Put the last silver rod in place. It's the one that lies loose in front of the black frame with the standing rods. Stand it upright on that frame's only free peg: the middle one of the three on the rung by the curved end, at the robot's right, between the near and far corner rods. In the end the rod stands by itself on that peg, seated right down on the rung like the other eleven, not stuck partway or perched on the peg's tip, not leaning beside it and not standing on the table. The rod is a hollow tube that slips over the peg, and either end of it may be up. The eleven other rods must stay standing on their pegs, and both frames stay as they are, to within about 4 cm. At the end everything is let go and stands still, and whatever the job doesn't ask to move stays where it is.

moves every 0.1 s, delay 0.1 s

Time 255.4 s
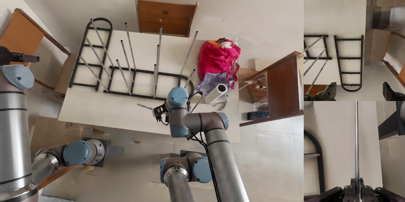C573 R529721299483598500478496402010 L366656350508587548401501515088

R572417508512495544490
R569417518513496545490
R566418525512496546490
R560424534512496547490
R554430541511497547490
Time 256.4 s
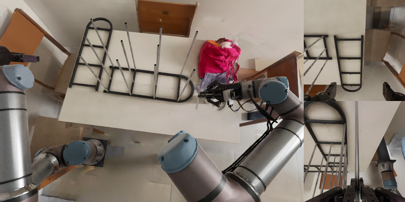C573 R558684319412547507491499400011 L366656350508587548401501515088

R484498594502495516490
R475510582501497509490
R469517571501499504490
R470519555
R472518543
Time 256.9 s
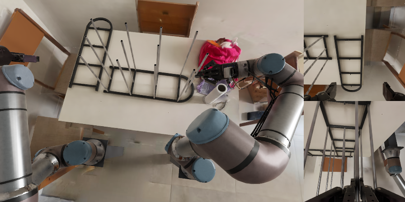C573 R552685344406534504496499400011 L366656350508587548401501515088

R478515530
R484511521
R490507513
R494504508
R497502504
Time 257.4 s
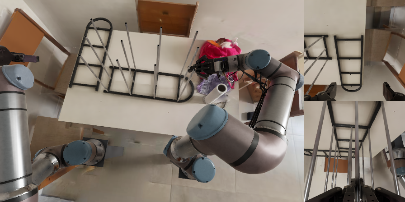C573 R547689351406534504495500400011 L366656350508587548401501515088

R499501502
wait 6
R500501499
hold
R499502498
R499502498
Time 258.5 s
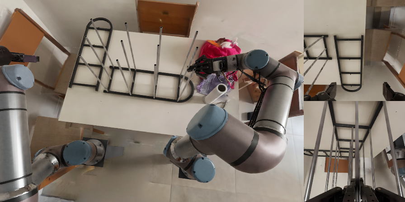C573 R546689351406534504495500400011 L366656350508587548401501515088

R499502499
R500501499
R500501499
R500502500
hold
R500502500
hold
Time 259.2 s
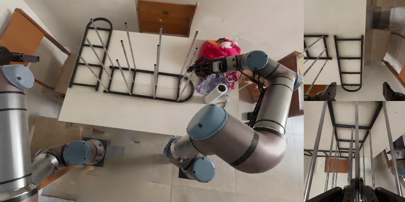C573 R546690351406534505495500400011 L366656350508587548401501515088

R500502500
R500502500
R500502500
R500503500
R500503500
R500503500
R500503500
R500503500
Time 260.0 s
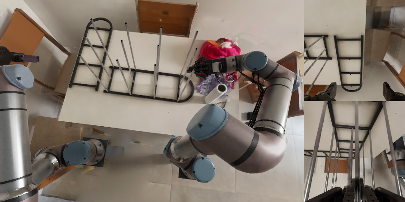C573 R546691351406535505495500400011 L366656350508587548401501515088

R500504500
R500504500
R500504500
R500504500
R500503500
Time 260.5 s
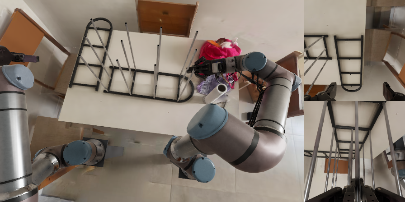C573 R546692351406535504495500400011 L366656350508587548401501515088

R500503500
R500503500
R500503500
R500502500
hold
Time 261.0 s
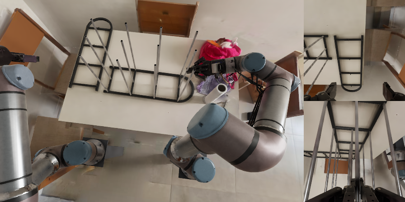C573 R546694351406535504495500400011 L366656350508587548401501515088

hold
hold
hold
R500500500500500500533
R500499500500500500533
R500499500500500500533
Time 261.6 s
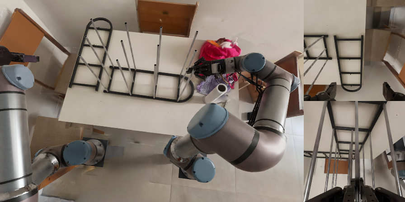C573 R546694351406535504495500400011 L366656350508587548401501515088

R500499500500500500533
R504497500500500500520
R508495500
R518489500
R528484500
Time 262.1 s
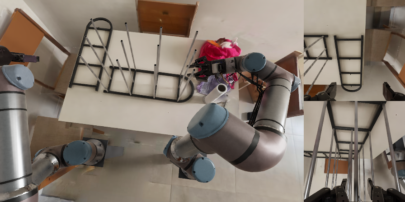C573 R547693351406534504495500400043 L366656350508587548401501515088

R540477499
R549472499
R551471498
R549471498
R540476498
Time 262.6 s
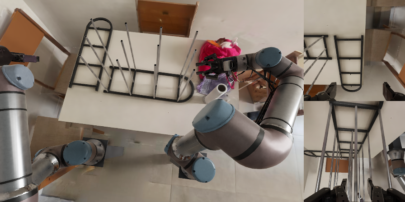C573 R560686350406534504495500400043 L366656350508587548401501515088

R531481499
R520488500
R512493500
R507496500
R504498500
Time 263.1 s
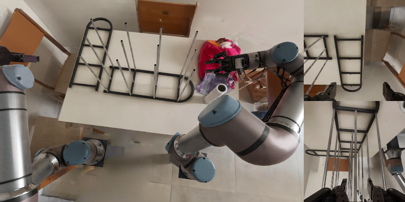C573 R567681350406534504495500400043 L366656350508587548401501515088

R502499500
hold
hold
hold
hold
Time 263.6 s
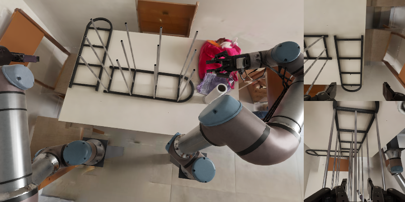C573 R568681350406534504495500400043 L366656350508587548401501515088

hold
hold
hold
hold
hold
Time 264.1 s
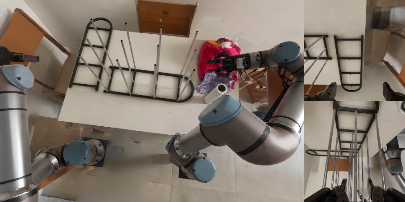C573 R568681350406535504495500400043 L366656350508587548401501515088

hold
hold
hold
hold
hold
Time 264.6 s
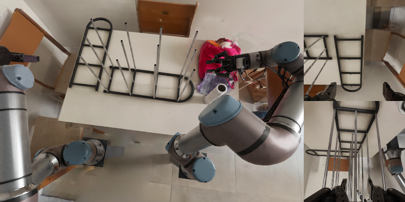C573 R568681350406534504495500400043 L366656350508587548401501515088

done
